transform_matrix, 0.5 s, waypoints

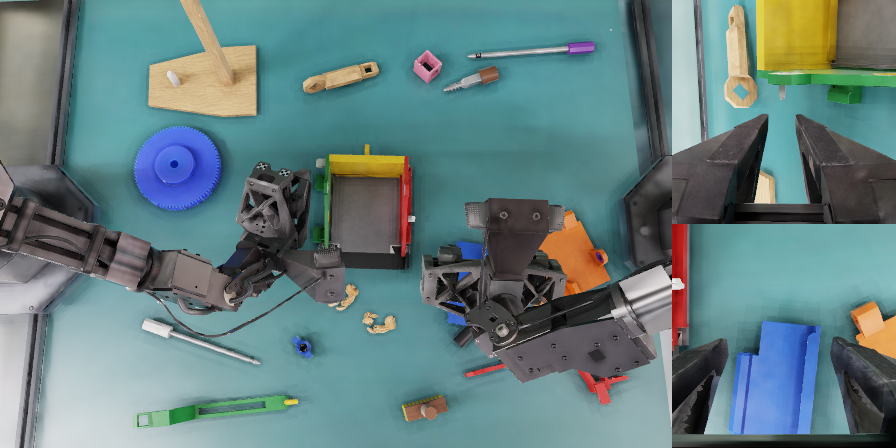R -31 -149 77, 58 0 -81, -4 -100 -3, 58. L 67 68 64, 77 -41 -49, -53 2 -85, 13. Camera -156 -7 792, 22 4 -97, 0 -100 -5
right matrix: 0.813 -0.041 0.581 -0.031 -0.052 -0.999 0.003 -0.149 0.580 -0.032 -0.814 0.077; gripper: 0.058
left matrix: -0.357 -0.529 0.770 0.067 -0.913 0.024 -0.407 0.068 0.197 -0.848 -0.492 0.064; gripper: 0.013

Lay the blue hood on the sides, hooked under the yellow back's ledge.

right matrix: 0.862 -0.161 0.480 -0.049 -0.138 -0.987 -0.083 -0.149 0.487 0.006 -0.873 0.063
left matrix: -0.356 -0.529 0.770 0.067 -0.913 0.023 -0.406 0.068 0.197 -0.848 -0.491 0.064
